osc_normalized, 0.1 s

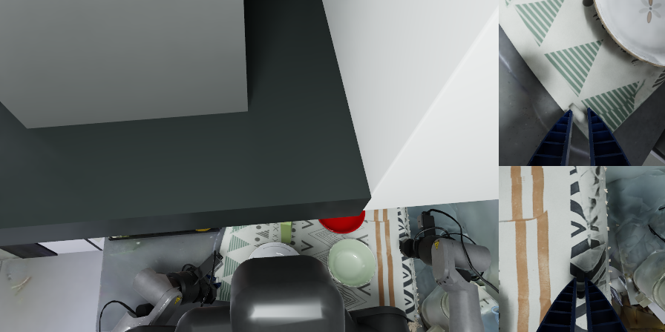R 292 -496 20, 35 5 -94, -18 -98 -12, 9. L 226 129 23, 21 -45 -87, -75 -64 16, 17. Camera -3 13 1244, 46 -1 -89, -7 -100 -2

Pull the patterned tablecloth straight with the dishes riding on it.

[0.025, 0.015, 0.002, -0.002, -0.008, 0.026, 1.00, -0.035, 0.009, -0.002, -0.001, 0.006, 0.022, 1.00]
